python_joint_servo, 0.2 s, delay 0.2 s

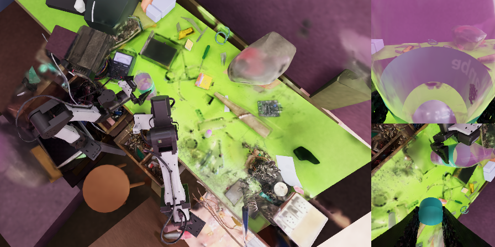R joints 43 117 148 -92 -6 -87, 302 5 617, 26 40 -88, 68 57 46, 29. L joints -16 94 22 62 0 0, 396 197 430, 95 -28 -17, -28 -96 1, 93. Camera 198 -189 1506, 15 11 -98, 58 -82 0
right.servo_j([0.751, 2.047, 2.581, -1.613, -0.106, -1.526])
right.gripper.move(0.029)
left.servo_j([-0.273, 1.634, 0.391, 1.080, 0.003, 0.006])
left.gripper.move(0.093)

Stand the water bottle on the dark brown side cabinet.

right.gripper.move(0.000)
left.servo_j([-0.280, 1.643, 0.414, 1.081, 0.011, 0.006])
left.gripper.move(0.094)
